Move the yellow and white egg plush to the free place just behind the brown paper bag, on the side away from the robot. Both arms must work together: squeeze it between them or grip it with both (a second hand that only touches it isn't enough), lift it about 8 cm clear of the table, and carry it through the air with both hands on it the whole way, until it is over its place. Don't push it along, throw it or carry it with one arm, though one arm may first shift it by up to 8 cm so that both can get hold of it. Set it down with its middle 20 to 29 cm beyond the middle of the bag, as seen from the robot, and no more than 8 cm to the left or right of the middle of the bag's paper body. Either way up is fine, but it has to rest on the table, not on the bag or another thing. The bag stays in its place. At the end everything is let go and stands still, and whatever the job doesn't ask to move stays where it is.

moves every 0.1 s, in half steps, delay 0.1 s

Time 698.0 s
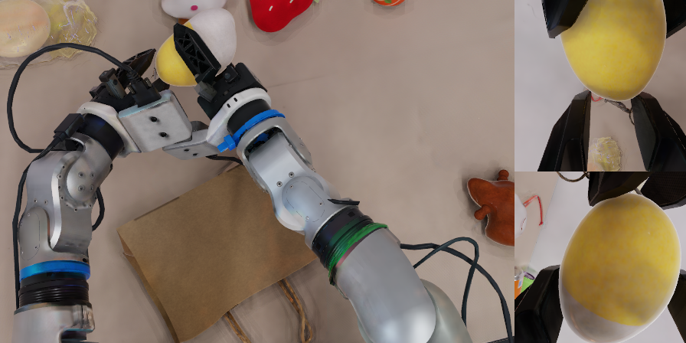C570 R484651345440508579466407483064e530640268 L473658343543532584535580451027e460644257

hold
hold
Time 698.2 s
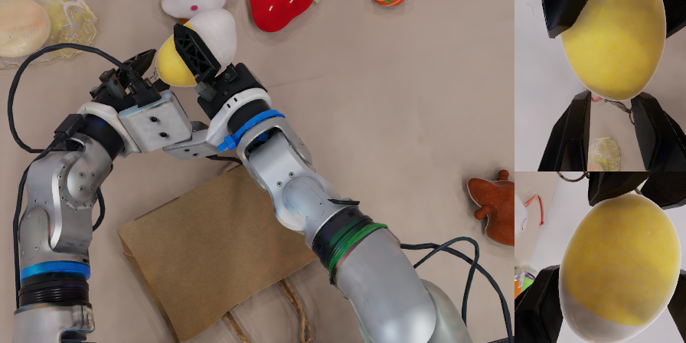C570 R484652345440508579466407484064e530640268 L474658343543532584535580451027e460644256

L504500501500500498525
L504498501500500500525
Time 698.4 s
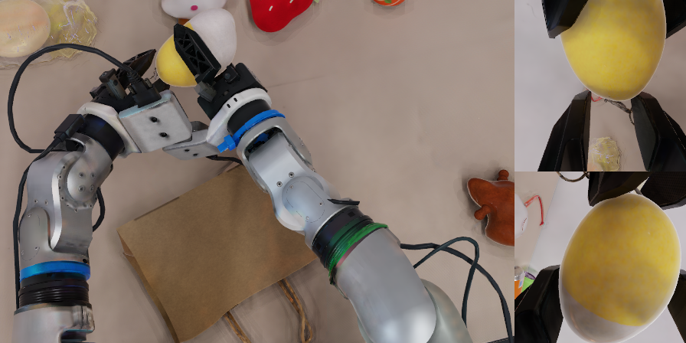C570 R484652345440508580466407484064e530640268 L474658343543532584535580451029e460644256

L508494499500500500518
R500496502 L498494502
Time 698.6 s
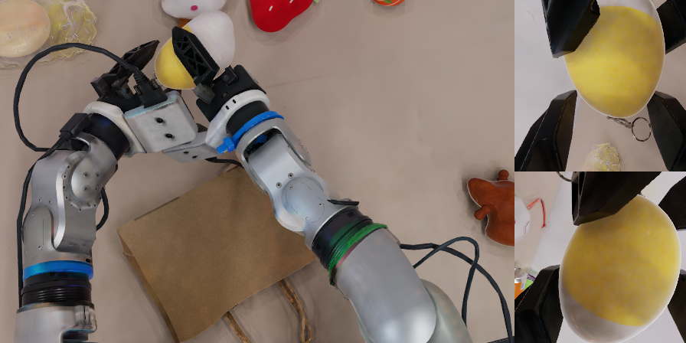C570 R483652345439509579466407484064e530640268 L476657343545531583534581452049e460644256

R504494503 L494500501
R503494505 L491502503
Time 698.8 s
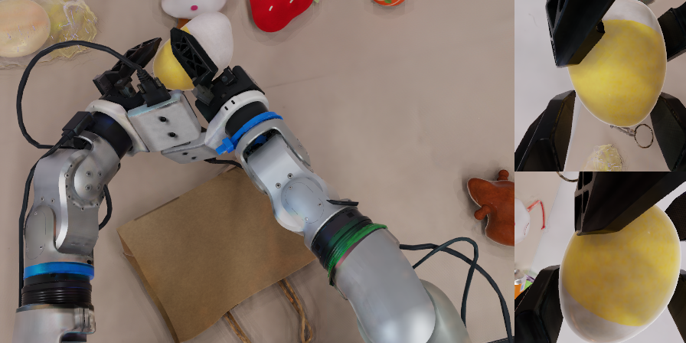C570 R483652345439509578466407484064e530641268 L476656343545531584534581452050e460644256

R502496502 L494502501498496498462
R504496503 L492504501498496498462
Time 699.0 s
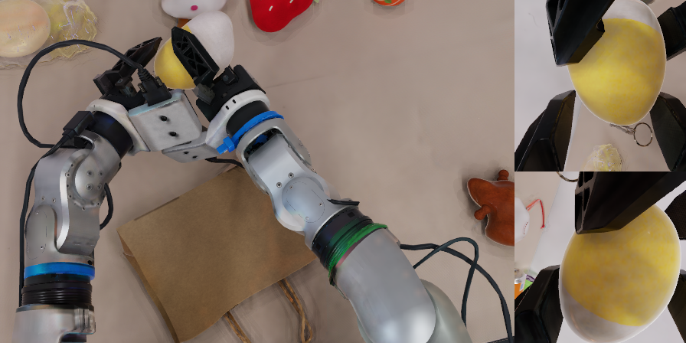C570 R483652345439509579466407484064e530641268 L476656343545531584534581452045e459644256

L494504501498498500473
L492504501498498500473
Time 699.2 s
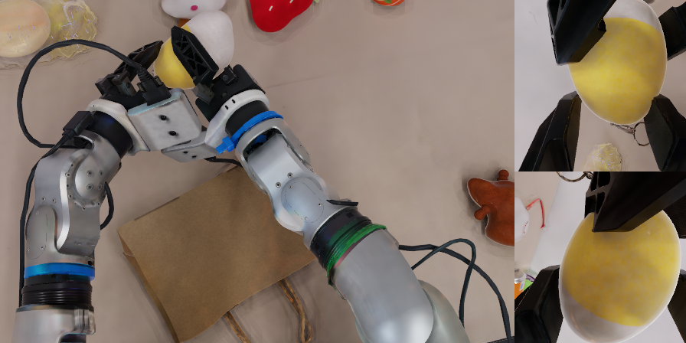C570 R483652345439509579466407484064e530641268 L476656343545531584534580452040e459644256

L492504501498498500473
L492504501
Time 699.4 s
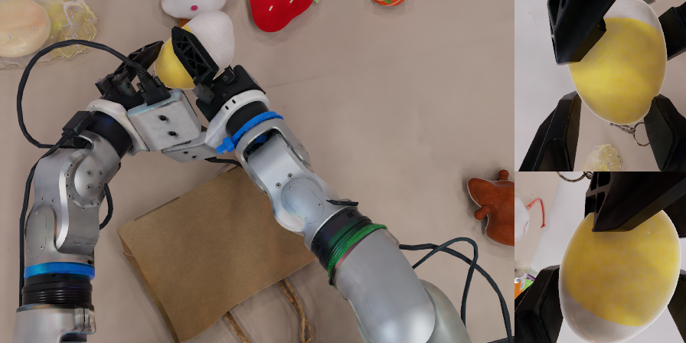C570 R483652345439509579466407484064e530641268 L477656343545531584534580451040e460644256

L494502501
L494502501
L494502501
L494502501
L494502501
L494502501
L496502501
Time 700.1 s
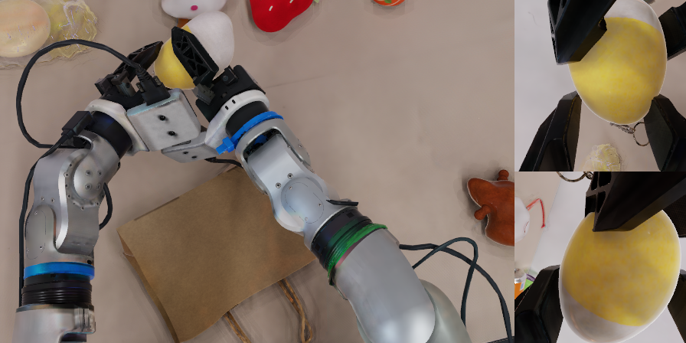C570 R483652345439509579466407484064e530641268 L476656343545532583535580451040e460644256

L496502501
L496502501
